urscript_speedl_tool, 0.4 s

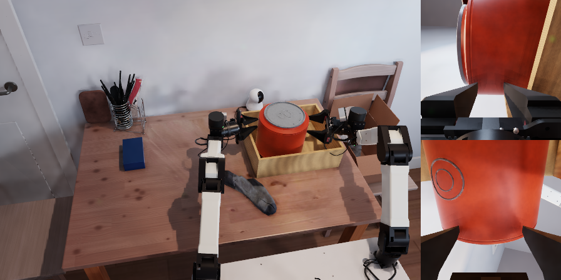R 403 957 1079, -99 1 17, -17 -3 -99, 88. L 186 968 1101, 94 0 33, 0 100 -2, 39. Camera 1113, 0 69 72, 100 0 0

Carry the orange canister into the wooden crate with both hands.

speedl(in_tool([0.001, 0.000, 0.002, 0.00, 0.00, 0.00]), a=5) # right
rq_move(0) # right
speedl(in_tool([0.001, -0.001, 0.002, 0.00, 0.00, 0.00]), a=5) # left
rq_move(146) # left
